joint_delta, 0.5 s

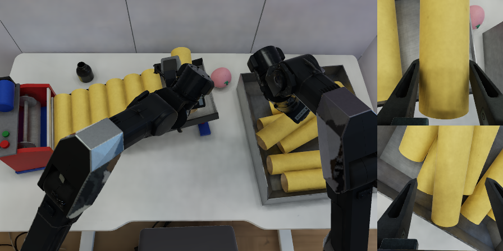R joints 19 128 -106 61 -29 68, 406 -278 172, 29 -43 -85, -78 -62 5, 75. L joints -44 134 -111 25 24 -45, 442 -6 186, 72 -13 -69, 6 -97 24, 54. Camera -7 3 863, 47 -2 -88, -2 -100 1

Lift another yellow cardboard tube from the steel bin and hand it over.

R518584385617446591501 L516553337663498443488
